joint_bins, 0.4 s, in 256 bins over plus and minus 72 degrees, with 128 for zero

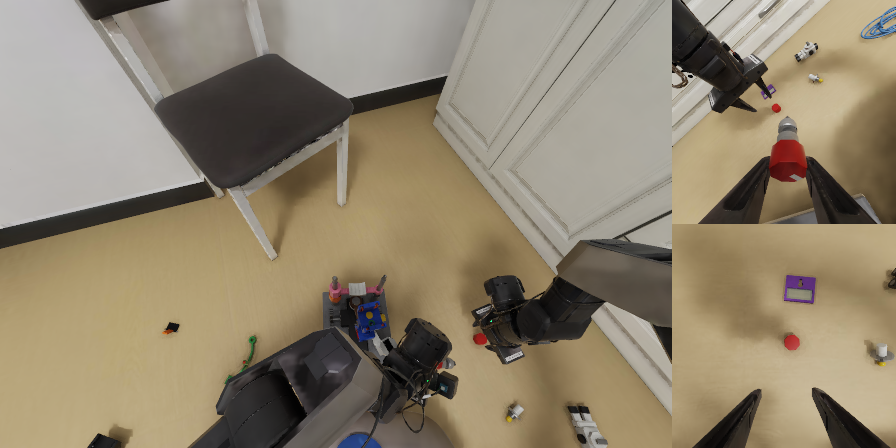R joints 3 145 -61 -25 -6 73, 308 -332 125, 3 -9 -100, -94 -33 0, 48. L joints -54 161 -100 -23 6 71, 251 -165 197, 17 -57 -80, -89 27 -38, 30. Camera 230 40 823, 51 0 -86, -1 -100 0

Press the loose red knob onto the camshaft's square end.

126 138 125 116 117 122 129 128 128 128 128 128 128 38
